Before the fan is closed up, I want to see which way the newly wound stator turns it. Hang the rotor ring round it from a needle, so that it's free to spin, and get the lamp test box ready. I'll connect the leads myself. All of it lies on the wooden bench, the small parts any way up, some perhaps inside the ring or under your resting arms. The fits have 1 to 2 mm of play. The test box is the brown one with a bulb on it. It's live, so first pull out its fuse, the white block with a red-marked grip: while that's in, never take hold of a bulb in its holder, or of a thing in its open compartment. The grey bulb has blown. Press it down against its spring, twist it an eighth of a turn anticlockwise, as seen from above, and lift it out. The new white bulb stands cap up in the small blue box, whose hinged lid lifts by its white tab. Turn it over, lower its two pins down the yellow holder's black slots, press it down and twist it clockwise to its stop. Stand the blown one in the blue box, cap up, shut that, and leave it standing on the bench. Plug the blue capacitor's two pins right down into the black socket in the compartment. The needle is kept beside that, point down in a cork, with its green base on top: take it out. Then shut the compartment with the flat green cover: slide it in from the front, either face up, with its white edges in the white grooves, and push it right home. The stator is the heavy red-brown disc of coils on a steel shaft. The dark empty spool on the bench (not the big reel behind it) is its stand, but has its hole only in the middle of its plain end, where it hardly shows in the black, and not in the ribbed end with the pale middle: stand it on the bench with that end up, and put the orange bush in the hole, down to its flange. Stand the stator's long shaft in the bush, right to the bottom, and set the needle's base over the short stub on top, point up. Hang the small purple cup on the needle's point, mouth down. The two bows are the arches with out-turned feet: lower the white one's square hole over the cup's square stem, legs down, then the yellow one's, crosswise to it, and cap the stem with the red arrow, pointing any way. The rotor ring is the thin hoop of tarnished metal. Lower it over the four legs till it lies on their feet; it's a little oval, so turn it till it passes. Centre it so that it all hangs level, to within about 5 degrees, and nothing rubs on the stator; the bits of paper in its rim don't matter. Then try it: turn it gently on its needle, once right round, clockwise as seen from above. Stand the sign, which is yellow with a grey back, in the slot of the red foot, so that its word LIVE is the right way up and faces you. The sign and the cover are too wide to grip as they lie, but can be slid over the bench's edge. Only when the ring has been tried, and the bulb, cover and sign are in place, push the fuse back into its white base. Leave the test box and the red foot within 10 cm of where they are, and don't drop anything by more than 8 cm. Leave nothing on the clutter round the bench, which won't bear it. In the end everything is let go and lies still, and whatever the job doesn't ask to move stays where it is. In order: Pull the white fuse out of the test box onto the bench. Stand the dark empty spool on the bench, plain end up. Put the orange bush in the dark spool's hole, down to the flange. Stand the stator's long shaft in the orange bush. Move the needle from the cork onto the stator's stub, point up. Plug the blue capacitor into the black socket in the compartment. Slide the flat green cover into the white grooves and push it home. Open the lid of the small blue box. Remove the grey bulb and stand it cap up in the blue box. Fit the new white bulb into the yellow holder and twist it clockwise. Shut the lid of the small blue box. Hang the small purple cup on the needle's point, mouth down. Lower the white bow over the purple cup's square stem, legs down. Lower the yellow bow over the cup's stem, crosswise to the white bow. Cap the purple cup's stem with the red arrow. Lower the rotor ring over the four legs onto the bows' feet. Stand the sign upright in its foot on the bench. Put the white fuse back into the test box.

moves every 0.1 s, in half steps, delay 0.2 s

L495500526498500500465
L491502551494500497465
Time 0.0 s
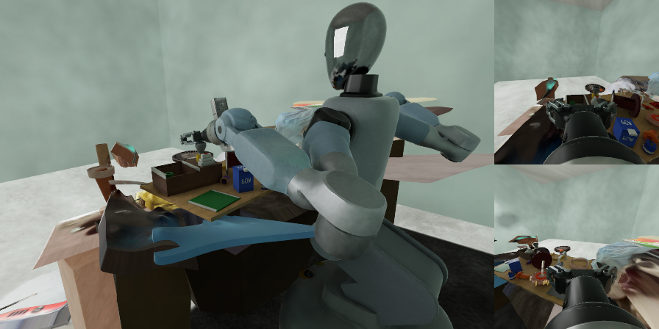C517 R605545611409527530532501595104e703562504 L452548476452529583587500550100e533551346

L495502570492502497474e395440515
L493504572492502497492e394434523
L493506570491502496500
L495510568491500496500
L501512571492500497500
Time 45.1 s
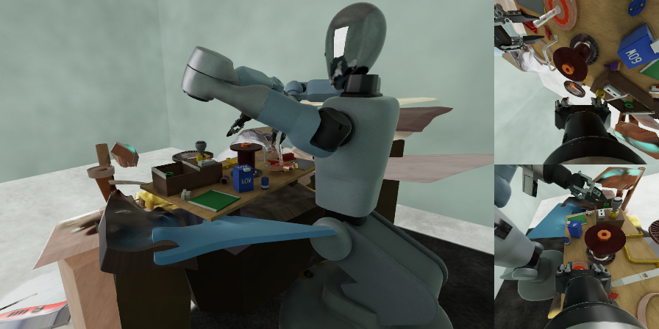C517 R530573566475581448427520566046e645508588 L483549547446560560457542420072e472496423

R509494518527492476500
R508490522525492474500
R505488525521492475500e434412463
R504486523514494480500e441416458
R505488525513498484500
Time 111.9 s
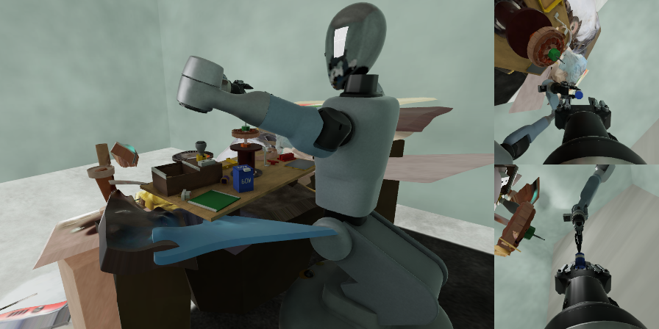C517 R520509566422439485561433457030e654519588 L511513554562509578455423545055e471503411

L524506525
L520504524e490516523
L510502512e490524510
L508500510
L508502512
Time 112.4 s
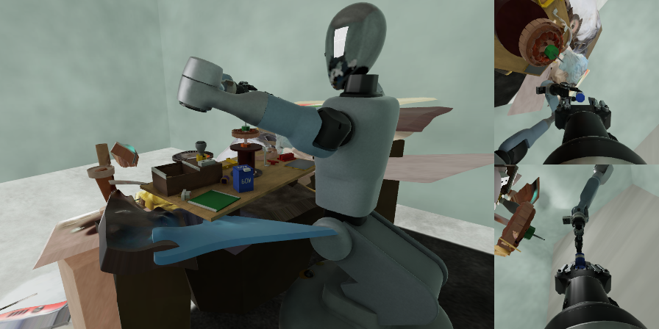C517 R520509566422439485561433457030e654519588 L516515559563510577457422546055e470503416

L510502512
L510502512
L508500512e494514511
L510502512e494516511
L508500510
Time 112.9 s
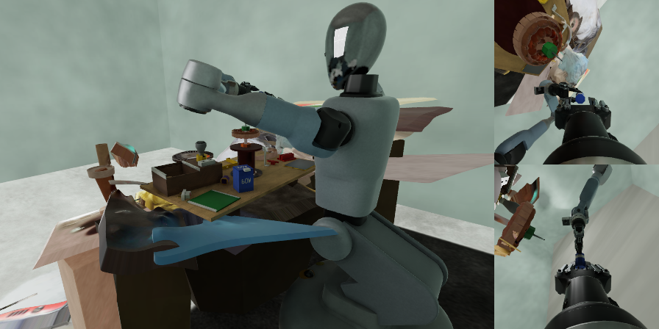C517 R520509566422439485561433457030e654519588 L518516562563511577457422546055e469504418

L505500505
hold
L500500502500500500460
L500498502500500500460
L500498502500500500460
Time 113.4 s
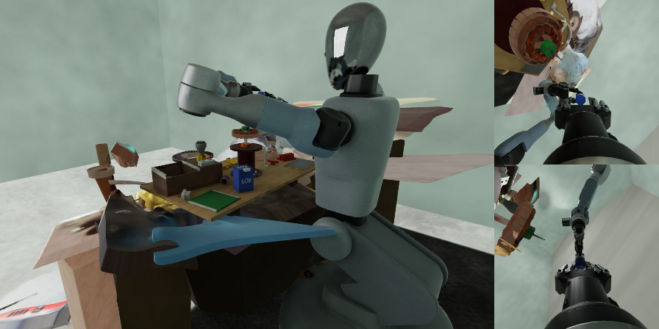C517 R520509566422439485561433457030e654519588 L519516563563510577457422546045e469506420

L500500500500500500472
L500500500500500500472
L500500500500500500472
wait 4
R500500500500500500518
R500500500500500500518
R500500500500500500516
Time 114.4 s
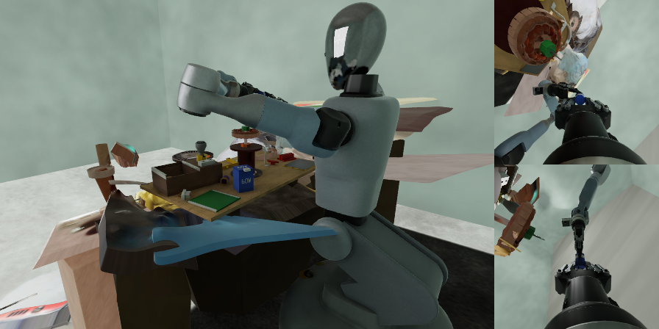C517 R520509566422439485561433457030e654519588 L519515563563510577456422546030e469506420

R500500500500500500505
hold
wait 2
R512510502 L481510480495498507490
R526522505 L462518462489496516490
R533532508 L445516455488492520490
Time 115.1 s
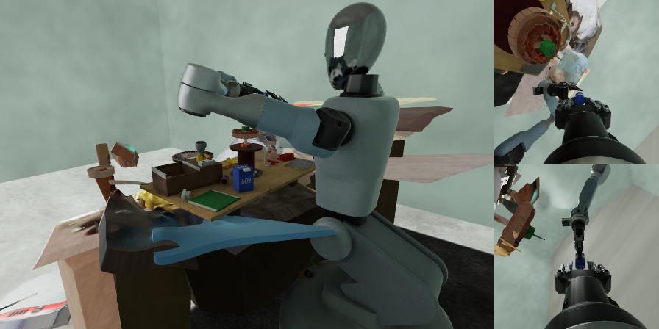C517 R521510566422439485561433457047e656520587 L517517561562515577459422548030e469505417

R535532509 L443518457488492520490
R535534509 L444520453488494520490
R519524506 L464510473494496513490
R511534496495498493500 L458510484493498515490
R511550484492496488500e522520490 L445524480487500524490
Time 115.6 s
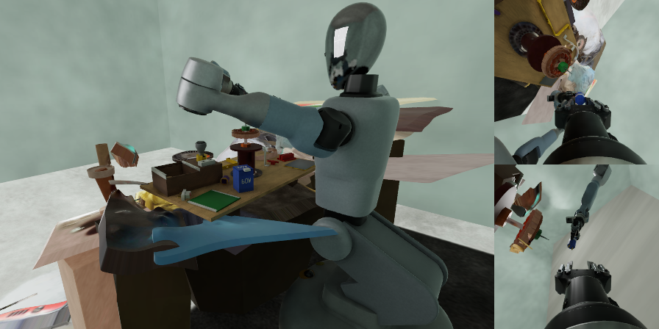C517 R528516568422439485561433457047e661523585 L506521551555530578468421553030e471503410

R511550486490498488500e522520490 L444514484490498521490
R502548478486498485500 L445512490490496519490
R492556466485494483500 L437520490486496522490
R492556466485494483500 L437516490486494520490
R492556468485496481500 L437514486487492518490
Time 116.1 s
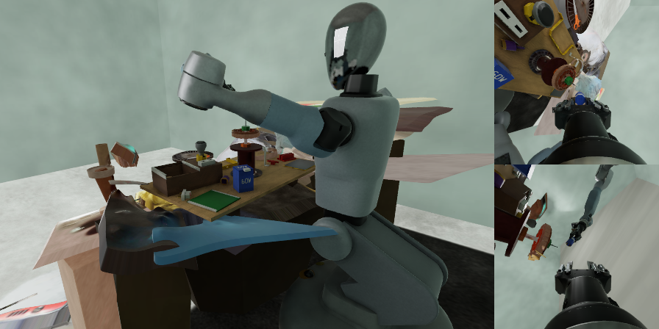C517 R528529563415448489552422466047e665526583 L491528547546551573484424563030e473499410

R494556468483496481500 L435520478485492517490
R494558466483494481500 L431522475485490517490
R496534479490496488500 L456510486492494511490
R496534479490498490500 L462512485490494508490
R493546474486496485500 L450524474485494514490
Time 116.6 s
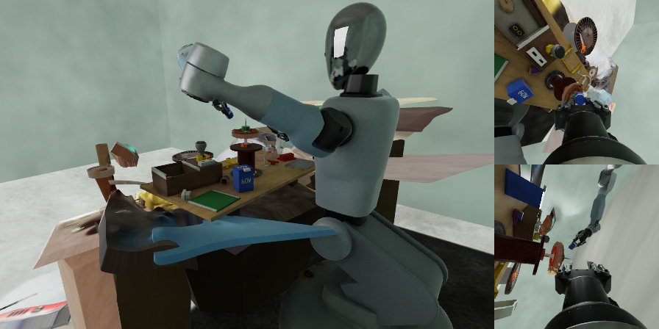C517 R526540558409460492541412477047e664527584 L478533542534565568490431571030e474496411

R492560466483494481500 L436528470483492515490
R496536477490496488500 L459516482490494508490
R495536475490496488500 L461518482488494508490
R493548472487496483500 L450528472484494511490e512474510
R492558466485496481500e489510506 L441532469481494513490e514470513
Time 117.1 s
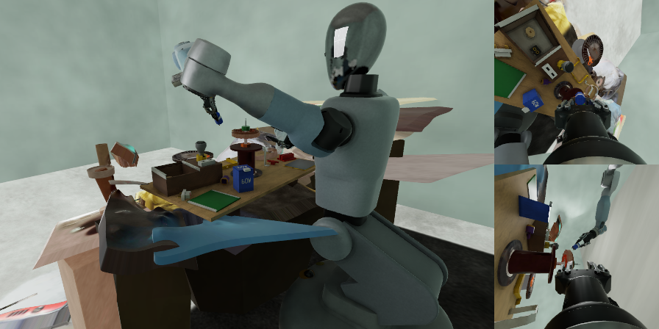C517 R524550553405469493532406487047e662527585 L467538536524575561493439579030e475493412

R496536477490498488500 L461520479488496508490
R496534477490496488500 L463524481486498508490
R493546472486496485500 L454536473482498511490
R494556466483496483500 L447544470477498512490
R497538475490496488500 L467530480487498506490e509480520
